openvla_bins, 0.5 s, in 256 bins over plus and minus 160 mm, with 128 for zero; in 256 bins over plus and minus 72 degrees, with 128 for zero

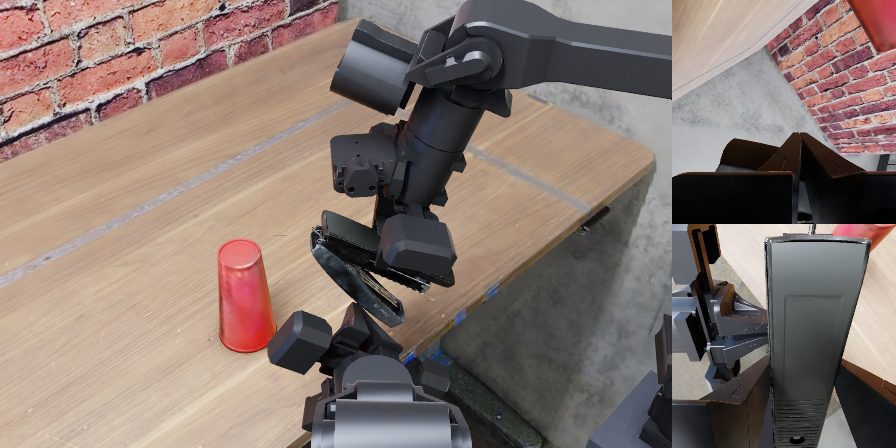R 47 23 749, -31 72 62, -6 -66 75, 33. L 20 95 799, -8 -64 77, -84 -38 -40, 0. Camera 724, 0 -76 -65

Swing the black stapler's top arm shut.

128 128 128 128 128 128 0 147 119 123 128 128 128 0
